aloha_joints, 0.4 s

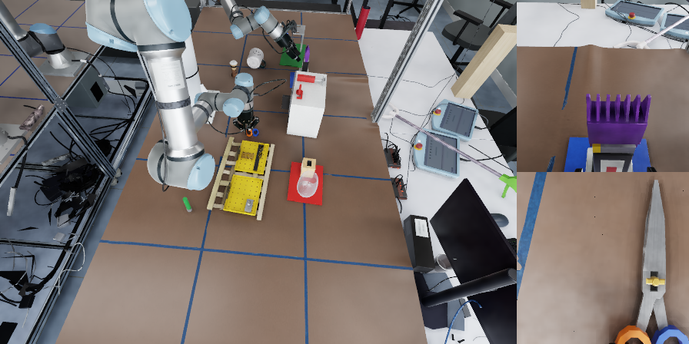R joints 20 -70 107 -84 103 -27, 304 -186 18, 1 0 -100, 98 22 1, 8. L joints -32 -104 -108 -117 -69 -68, 557 287 157, 71 0 -70, 1 -100 2, 59. Camera 422 -1125 1014, -3 57 -82, 100 8 1
[-0.564, -1.822, -1.882, -2.039, -1.212, -1.184, 0.67, 0.346, -1.224, 1.871, -1.469, 1.798, -0.469, 0.10]

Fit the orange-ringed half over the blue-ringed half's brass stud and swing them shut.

[-0.564, -1.822, -1.882, -2.039, -1.212, -1.184, 0.67, 0.349, -1.223, 1.875, -1.476, 1.799, -0.470, 0.03]
